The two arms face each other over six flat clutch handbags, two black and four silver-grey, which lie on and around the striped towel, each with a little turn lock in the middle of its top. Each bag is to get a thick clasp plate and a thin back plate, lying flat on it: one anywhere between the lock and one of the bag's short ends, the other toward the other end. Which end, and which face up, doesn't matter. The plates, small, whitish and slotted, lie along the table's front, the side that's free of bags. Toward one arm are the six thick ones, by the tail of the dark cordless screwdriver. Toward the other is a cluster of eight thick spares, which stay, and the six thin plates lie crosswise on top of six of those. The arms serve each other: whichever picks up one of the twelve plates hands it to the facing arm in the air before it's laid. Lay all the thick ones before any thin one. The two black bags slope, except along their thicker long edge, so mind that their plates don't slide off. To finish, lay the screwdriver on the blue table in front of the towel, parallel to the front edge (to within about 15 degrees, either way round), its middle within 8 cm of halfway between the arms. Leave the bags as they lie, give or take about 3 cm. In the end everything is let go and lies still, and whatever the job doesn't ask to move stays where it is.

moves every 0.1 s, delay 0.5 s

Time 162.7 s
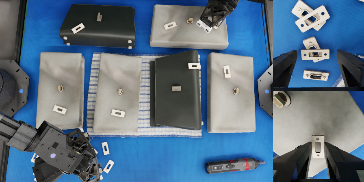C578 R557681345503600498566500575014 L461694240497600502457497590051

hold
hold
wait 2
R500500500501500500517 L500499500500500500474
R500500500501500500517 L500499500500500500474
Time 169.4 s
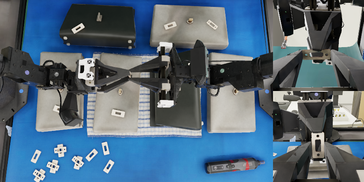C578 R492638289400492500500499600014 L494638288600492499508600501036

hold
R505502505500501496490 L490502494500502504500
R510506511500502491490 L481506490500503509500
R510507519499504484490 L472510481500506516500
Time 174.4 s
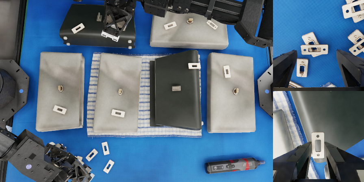C578 R480666335481598507531499595014 L451692234499600501418498558051

R499514500 L500502500
R500514500 L500503500
R499514499
R499513499
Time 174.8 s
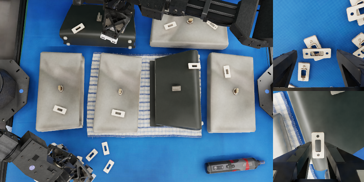C578 R479670336481598507531499595014 L451694234499600501418498558051

R500510499
R499505499
R500503499
R500503499
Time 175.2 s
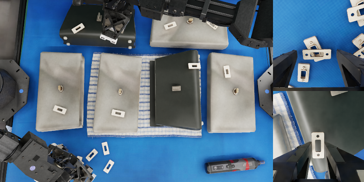C578 R479671336482598507531499595014 L451694234499600502418498558051

hold
hold
hold
hold
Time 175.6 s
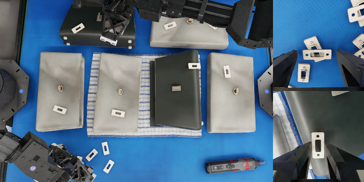C578 R479673336483598506531499595014 L451694234499600502418498557051

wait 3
R500500499500500500517 L499500501500499500474
R500499500500499500517 L499500501500499501474
R500499499500499500512 L500500501500499501486
L500500501500500500490
L500500500500500500490
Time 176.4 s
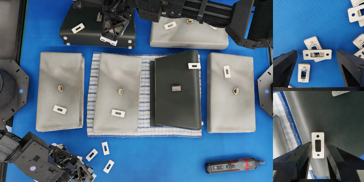C578 R479674336483598506531499595014 L451695234499600502418498558051

L500500500500500500490
hold
R502490496501499503500 L501487501
R503479493502499506500 L500474501499500499490
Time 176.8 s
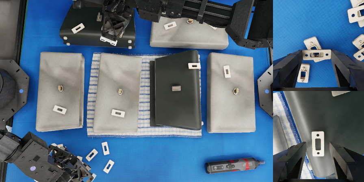C578 R479674336483598506531499595030 L451695234498600502418498557036

R507467484504497514500 L509455511493496492490
R510457478506496521500 L517443520488493484490
R513460473508495524500 L523448533484489478490
R514466470508495525500 L525457541483487474490
R514471469507495526500 L528464544483486471490
R515476470507495526500 L528468544484485470490
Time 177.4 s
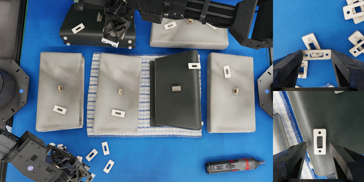C578 R480674335482598506530499595030 L451692234497600502418497557036

R516478471506495526500 L528472544486485470490
R516479470506495526500 L528474543488486469490
R516481470505494526500 L527475542490486469490
R515483469505494526500 L526477541491486469490
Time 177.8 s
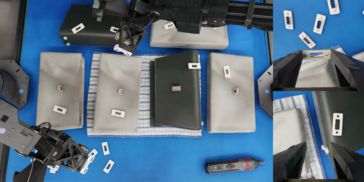C578 R484662325454588512524499597030 L460672244527595484415531543036

R516485471504495525500 L525479540493487471490
R515485472503495526500 L525480539494488472490
R514487470503493525500 L525480538495488472490
R513488470503493525500 L524484536497489474490
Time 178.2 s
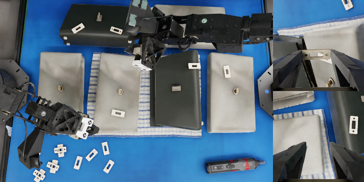C578 R489654314428568513517499598030 L470662259563574477429567522036

R512491470502493524500 L524485535498489474490
R511489472501494524500 L524486534499489475490
R507495477501495519500 L523489530499491479490
R502501482501496514500 L522492524499493483490
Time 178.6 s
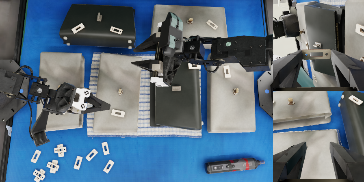C578 R494649303410542510511499599030 L480652272588544483457590507036

R500507490500497507500 L515493514499496490490
R501509497 L507496506499498495490
R501510499 L503499503
R501512500 L502498502
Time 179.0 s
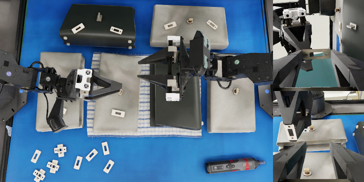C578 R497642293401512503502499600030 L489646283599514494486599502036

R501512501 L502499502
R501512501 L502499502
R501508501 L501499502
R501504501 L501499502
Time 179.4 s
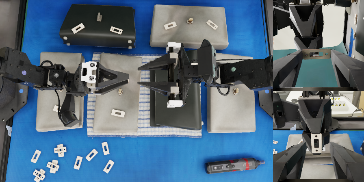C578 R497640289400500499499498600030 L493644288600503498497600501036

R501503501
hold
hold
hold
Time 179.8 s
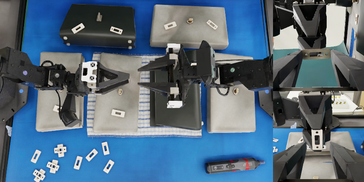C578 R497642289400502499499499600030 L494644288600503498497600501036

hold
R493497501
R486495503500501501500
R482494502
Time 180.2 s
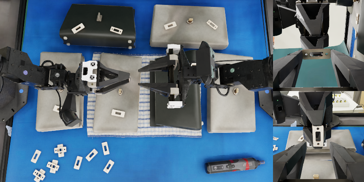C578 R498643289400502499499499600030 L494644288600502498498600501036

R482494501
R486496501
R490498500501500500500
R494496500
R495495501
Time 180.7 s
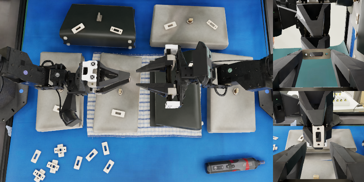C578 R496644289400503499499499600030 L494644288600502499498600501036

R496495500
R497494501
R497493501
R497493501
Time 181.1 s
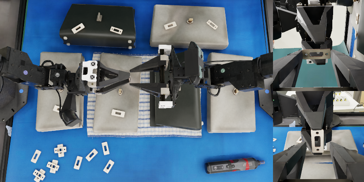C578 R492644289400503499499499600030 L494644288600502499498600501036

R497495501
R498497501
hold
hold
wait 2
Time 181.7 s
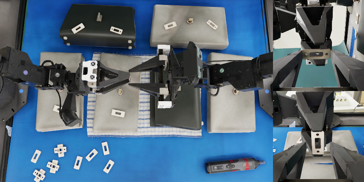C578 R491644289400503499499499600030 L494644288600502499498600501036

R501499500500500500477
R501499499500500500477
R500498499500500501488
R500499500499500500494
R500499501499500500494
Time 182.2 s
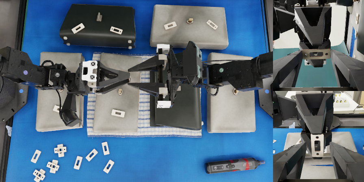C578 R491644289400503499499499600030 L494644288600502499498600501036

R500499501500500501494
L499500500501500500517
L499501500501500500517
L500501500500500500511
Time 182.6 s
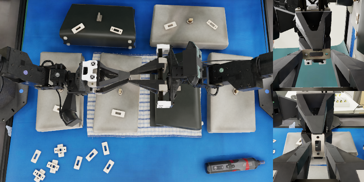C578 R491644289400503499499499600014 L494644288600502499498600501036

hold
hold
hold
R509502498499500496490 L489502495499501504500
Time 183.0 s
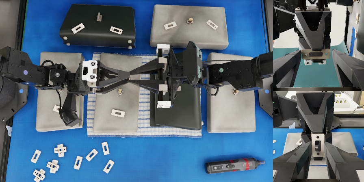C578 R491643289400503499499499600014 L494644288600502499498600501045

R518503497499500493490 L478505490498503507500
R528504494499499486490 L466506480496506514500
R532504491500498481490 L460510471495509519500
R532506488500497479490 L458513467495510522500
R530508487500497478490 L459516467496510523500
R529510486500497477490 L459516467496510524500
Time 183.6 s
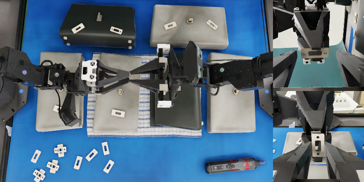C578 R491644290400503499499498600014 L493644288600503499497600500051

R528511487500497477490 L459518466497510525500
R526510486500496477490 L459520465499511527500
R524505486500496478490 L459519463500511528500
R524504487500496478490 L459516461501512528500
